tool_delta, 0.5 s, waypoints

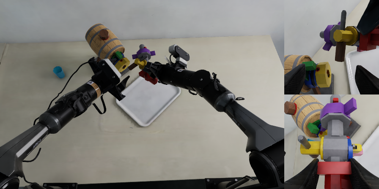R 32 627 403, -63 55 55, 68 73 4, 42. L -81 609 393, 51 40 76, 61 46 -65, 71. Camera 857, 0 90 44, 100 0 0

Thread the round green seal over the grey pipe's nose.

R499507499493504481486 L428495456509471483501
